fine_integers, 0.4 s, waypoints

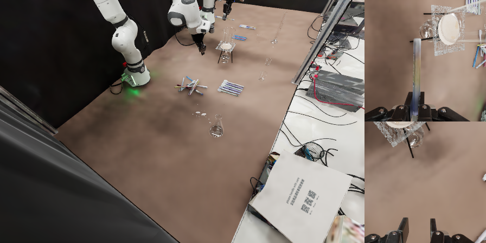R 358 -228 195, 6 29 -95, 85 -52 -11, 32. L 321 185 242, 1 -57 -82, 0 -82 57, 11. Camera 886 -1148 840, -38 45 -81, 82 56 -8
35809,-22775,19512,-25398,-13921,-2855,3152,32127,18492,24176,25359,27,94,1081

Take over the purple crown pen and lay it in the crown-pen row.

38186,-31669,9842,-21860,-22360,-256,3234,34042,31724,19627,27283,427,6,1
